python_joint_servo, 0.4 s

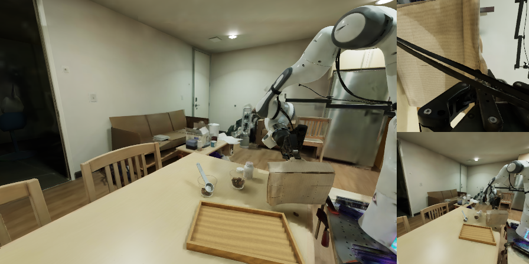R joints -7 15 -27 -133 32 75 -75, 274 -19 202, -44 85 -29, -10 28 96, 9. Camera 281 666 437, 54 -81 -23, -83 -56 1
arm.servo_j([-0.114, 0.268, -0.469, -2.321, 0.558, 1.304, -1.316])
arm.gripper.move(0.009)

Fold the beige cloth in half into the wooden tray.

arm.servo_j([-0.053, 0.235, -0.398, -2.301, 0.729, 1.319, -1.205])
arm.gripper.move(0.000)
